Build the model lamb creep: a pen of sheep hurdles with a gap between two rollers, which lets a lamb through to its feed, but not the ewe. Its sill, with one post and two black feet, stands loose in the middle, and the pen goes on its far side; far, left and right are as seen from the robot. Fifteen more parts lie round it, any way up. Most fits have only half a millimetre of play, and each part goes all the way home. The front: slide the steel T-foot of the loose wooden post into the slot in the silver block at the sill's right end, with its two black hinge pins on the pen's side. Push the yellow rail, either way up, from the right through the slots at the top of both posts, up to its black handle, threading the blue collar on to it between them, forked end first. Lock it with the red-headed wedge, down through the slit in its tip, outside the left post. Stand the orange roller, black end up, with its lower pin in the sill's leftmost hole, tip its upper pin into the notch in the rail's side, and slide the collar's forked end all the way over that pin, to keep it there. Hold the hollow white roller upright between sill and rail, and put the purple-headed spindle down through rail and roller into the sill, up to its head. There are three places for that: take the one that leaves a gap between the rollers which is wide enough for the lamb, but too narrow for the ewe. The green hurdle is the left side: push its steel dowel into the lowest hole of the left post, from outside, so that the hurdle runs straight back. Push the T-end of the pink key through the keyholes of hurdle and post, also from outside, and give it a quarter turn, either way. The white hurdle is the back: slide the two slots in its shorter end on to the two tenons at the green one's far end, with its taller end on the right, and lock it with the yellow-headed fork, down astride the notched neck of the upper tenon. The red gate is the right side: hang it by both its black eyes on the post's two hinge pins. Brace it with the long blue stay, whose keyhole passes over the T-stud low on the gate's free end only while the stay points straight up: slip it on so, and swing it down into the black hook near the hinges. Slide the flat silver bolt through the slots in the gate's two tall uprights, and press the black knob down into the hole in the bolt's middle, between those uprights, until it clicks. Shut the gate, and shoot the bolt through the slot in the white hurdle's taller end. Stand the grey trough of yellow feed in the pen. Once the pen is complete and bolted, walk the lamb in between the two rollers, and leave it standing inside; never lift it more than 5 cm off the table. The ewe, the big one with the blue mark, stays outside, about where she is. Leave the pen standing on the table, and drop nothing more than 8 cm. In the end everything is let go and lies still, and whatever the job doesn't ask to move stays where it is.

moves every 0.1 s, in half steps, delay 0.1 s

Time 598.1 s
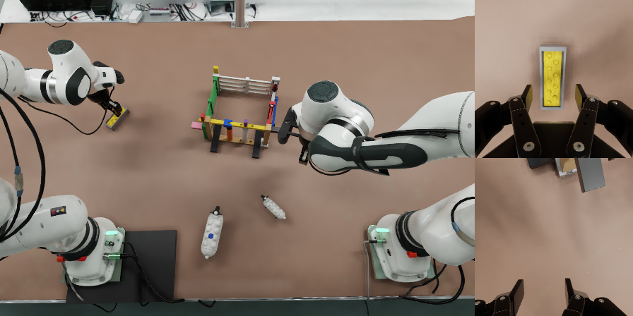C570 R556730336512599495536500593052e623591280 L372749389499600498586500449058e367599307

R484506476522408496500 L498504498504504500500
R480502474522408496500
R478500470520408496500 L498496500
R476498466520406494500 L498496500
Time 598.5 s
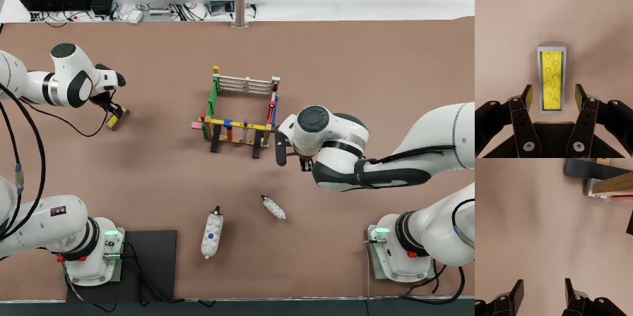C570 R553732334515598512492489599052e622591278 L372751389499600498586500448058e366600308

R476498460518406494500 L498496498
R474498454518406492500 L498496494
R472500448516406492500 L498498492
R473500444516406492500 L498496492
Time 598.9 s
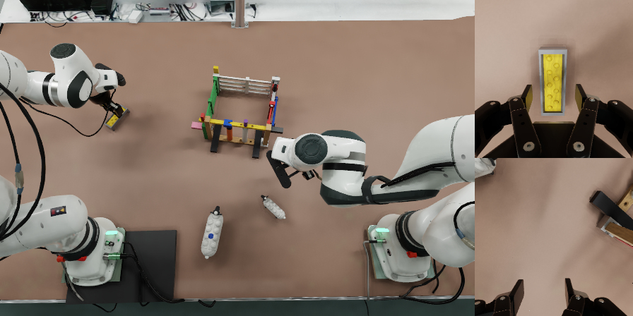C570 R548732331511596528449482584052e622591276 L372751390499600500585501448058e366600308

R473500440514406490500 L496496494
R475500436514408490500 L496494496
R477502428514408490500 L498494498
R477502424516406490500 L500496500
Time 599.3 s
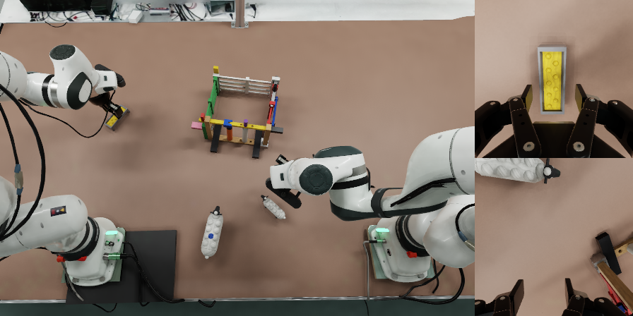C570 R542733324502592538417480552052e622591274 L372751389499600500585501448058e366600308

R481506416514406488500
R485506412514408486500
R491508410514410486500
R493510410514412486500
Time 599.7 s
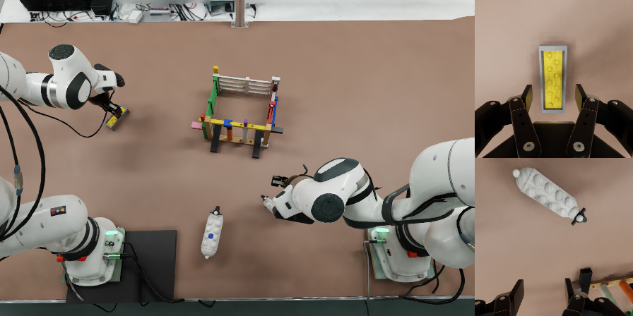C570 R537734314489589543402483509052e621591272 L372750389499600501585501448058e366600307

R499514410512416488500
R505516410512420488500
R511522410510422486500
R515526408510424484500
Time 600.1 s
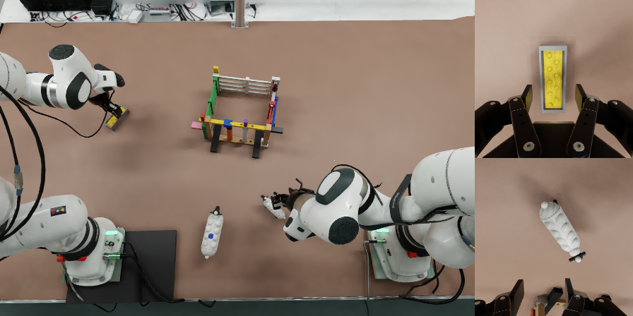C570 R534736303476587544406490468052e621591271 L372750389499600501585501448058e366600307

R519538408508426484500
R521550408506428484500
R521560426500448486500
R517566442496466488500
